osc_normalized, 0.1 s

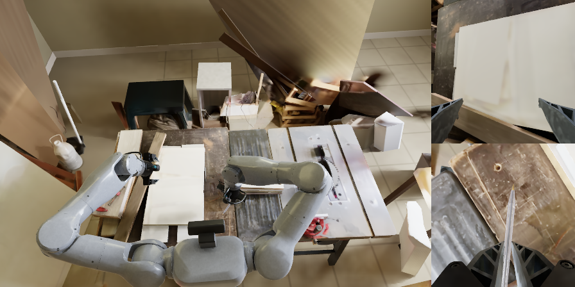R 293 -99 92, -16 9 -98, 55 84 -1, 6. L 435 232 195, 38 -32 -87, -91 3 -41, 81. Camera -184 -30 1271, 57 -2 -82, -6 -100 -2

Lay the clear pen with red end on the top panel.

[0.093, -0.113, 0.036, 0.006, 0.003, -0.178, 1.00, 0.000, 0.000, 0.000, 0.000, 0.000, 0.000, -0.99]
